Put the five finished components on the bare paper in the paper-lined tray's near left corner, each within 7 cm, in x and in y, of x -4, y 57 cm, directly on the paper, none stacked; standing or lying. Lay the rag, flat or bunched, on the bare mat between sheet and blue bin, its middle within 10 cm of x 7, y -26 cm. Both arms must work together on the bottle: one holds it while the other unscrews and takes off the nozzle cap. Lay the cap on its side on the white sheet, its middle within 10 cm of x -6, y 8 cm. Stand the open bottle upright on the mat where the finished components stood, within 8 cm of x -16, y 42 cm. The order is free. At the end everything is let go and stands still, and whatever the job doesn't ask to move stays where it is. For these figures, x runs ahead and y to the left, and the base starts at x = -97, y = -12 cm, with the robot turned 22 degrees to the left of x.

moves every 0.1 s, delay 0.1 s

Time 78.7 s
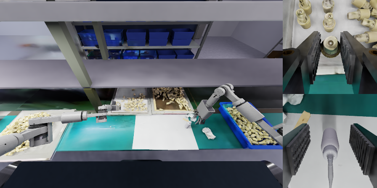C546 R610681346500600499502499400045e653608289 L443689385502582557600499498021e377611305 E500547

R491504501e498500504 L483505512
R489505501e496500505 L486510510
R490505501 L491515506
R491505500 L496517502
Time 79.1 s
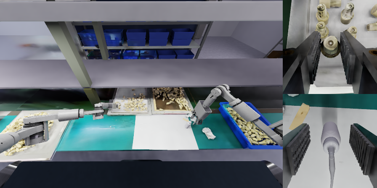C546 R606683346501600499502499400045e651608290 L437691389502582557600499498021e374609305 E500547

R493505500 L499515500
R494504500 L500512500
R496504500 L500510500
R496503500 L500508499e505506495
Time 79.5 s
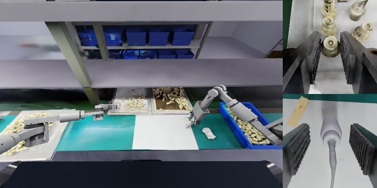C546 R604684346500600499502499400045e649610291 L435696390501582558600500499021e375610304 E500547

R497503499 L500507499e504506495
R497502500 L500506499
R498502500 L500505500
R498503500 L501506500
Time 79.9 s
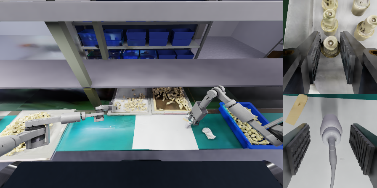C546 R602685346500600499502499400045e648610291 L435699390501582557600500499021e376612302 E500547

R497503500 L500506500
R498501499 L500503500
hold
hold
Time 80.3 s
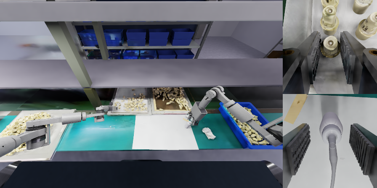C546 R602686346500600499502499400045e648611291 L435701390501582557600500499021e377612302 E500547

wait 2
R500501500500500500472 L500501500500500500514
R500501500500500500471 L500501500500500500513
R500500500500500500479 L500500500500500500511
hold
